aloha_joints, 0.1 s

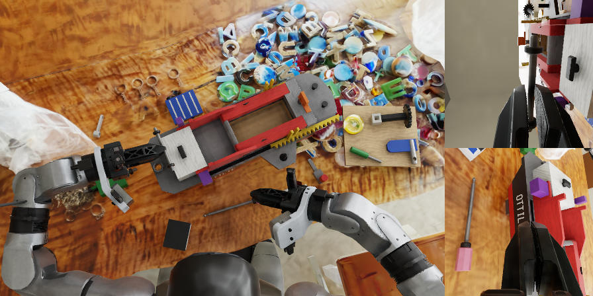R joints -43 -110 41 -35 39 -30 30, 197 -62 124, 21 85 -48, 66 24 71, 0. L joints -37 84 -18 10 -4 -68 -21, 264 115 159, 33 -93 -15, -3 15 -99, 6. Camera 117 -2 846, 23 1 -97, 4 -100 0
[-0.644, 1.463, -0.318, 0.169, -0.071, -1.192, -0.372, 0.07, -0.751, -1.919, 0.711, -0.616, 0.676, -0.517, 0.516, 0.00]

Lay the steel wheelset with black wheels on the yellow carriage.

[-0.949, 1.334, -0.523, 0.253, -0.178, -1.139, -0.632, 0.00, -0.751, -1.919, 0.711, -0.616, 0.676, -0.517, 0.516, 0.00]
